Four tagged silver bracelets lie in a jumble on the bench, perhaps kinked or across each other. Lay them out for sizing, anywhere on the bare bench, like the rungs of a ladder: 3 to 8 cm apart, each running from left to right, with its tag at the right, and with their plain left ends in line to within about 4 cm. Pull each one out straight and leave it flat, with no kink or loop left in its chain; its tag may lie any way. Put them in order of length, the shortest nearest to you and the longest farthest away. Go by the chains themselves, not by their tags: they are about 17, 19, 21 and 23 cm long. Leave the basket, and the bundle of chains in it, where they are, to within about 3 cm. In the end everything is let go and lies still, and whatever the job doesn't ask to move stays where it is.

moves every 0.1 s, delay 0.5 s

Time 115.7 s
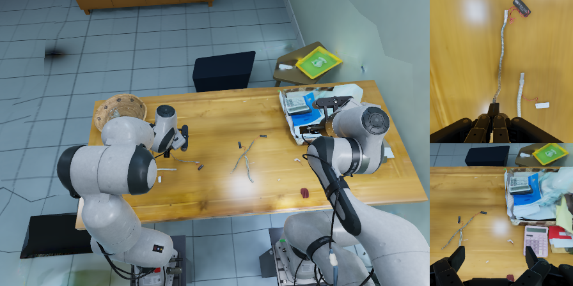C561 R591709377496588548600500507089e590660226 L435786392486599500503500400004e436638309

L465525506499502495496
L467520508499502496496
L470516511500503497496
L480513512500503498496
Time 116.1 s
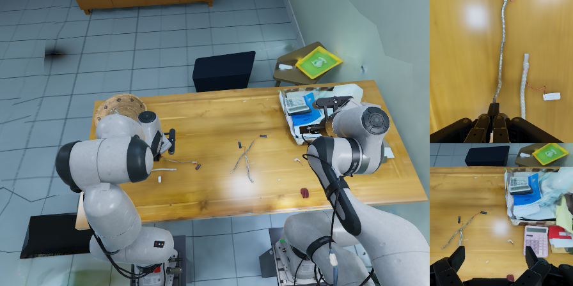C561 R591709377496588548600500507089e590660226 L425794392493600500503501400004e432641315

L484510512
L487509511
L488508511
L488507511
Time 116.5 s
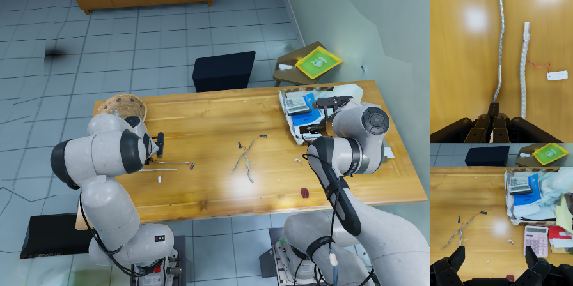C561 R591709377496588548600500507089e590660226 L411801390499600500503500400004e426644320

L489507510
L491507510
L492507510
L492507510
